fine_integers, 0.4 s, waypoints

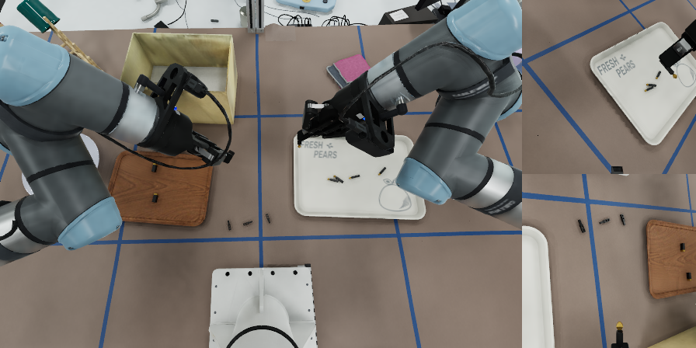R 414 -108 210, 1 55 -84, 13 83 55, 5. L 368 65 213, -1 -55 -83, -67 -62 42, 10. Camera 189 -7 648, 30 -1 -95, -3 -100 0
41439,-10823,21029,-1980,-29744,-8918,507,36750,6528,21285,24090,-9210,2699,978

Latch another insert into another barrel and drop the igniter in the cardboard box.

41670,-6185,24758,-929,-29406,-10765,40,36271,1784,24939,24143,-3642,1186,0
